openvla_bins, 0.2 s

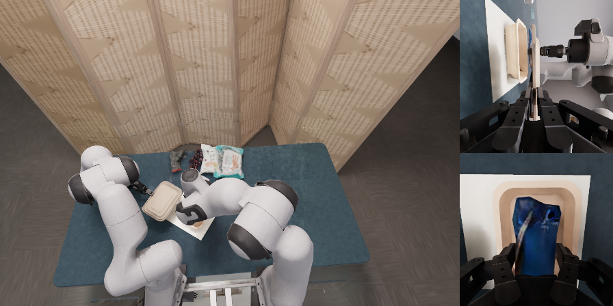R -163 271 1198, -2 56 83, 88 40 -25, 51. L -406 202 1199, 90 42 -11, 13 -51 -85, 7. Camera 1223, 1 -57 -82

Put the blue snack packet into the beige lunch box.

129 134 137 128 128 126 34 128 128 128 128 128 128 0
